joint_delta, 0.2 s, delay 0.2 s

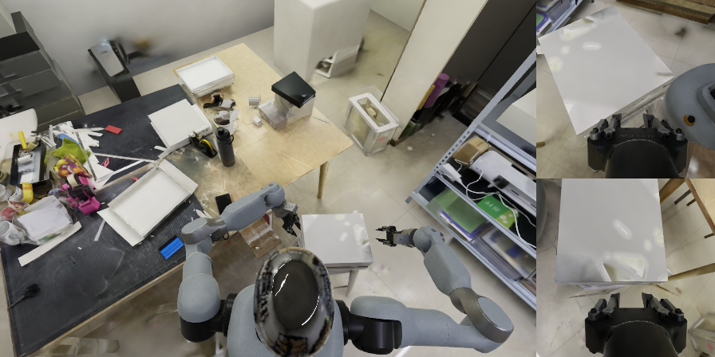R joints -51 15 -11 81 -3 16 -40, 455 -461 -4, 41 33 -85, 90 4 44, 38. L joints 16 -69 40 -73 4 17 71, 442 -75 -3, -17 -45 -88, -90 44 -5, 39. Camera -92 35 1283, 55 4 -84, 6 -100 0

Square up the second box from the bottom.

R532472544523546484387563 L474547484442459451519562
